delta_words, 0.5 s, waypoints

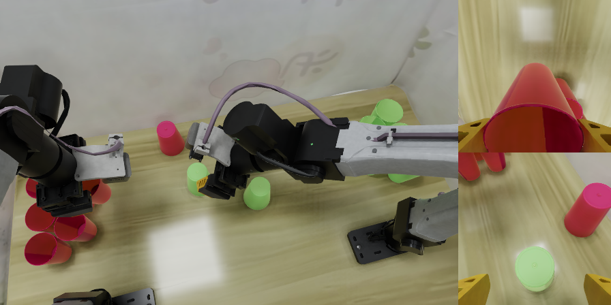R -43 584 217, -72 68 12, 18 1 98, 69. L -252 532 163, -1 100 4, 25 4 -97, 58. Camera 713, 0 92 38, 100 0 0

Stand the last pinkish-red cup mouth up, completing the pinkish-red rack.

R left 1 down 7 near 2 tipright 1 open 1 L left 2 down 10 near 8 tipnear 3 close 11
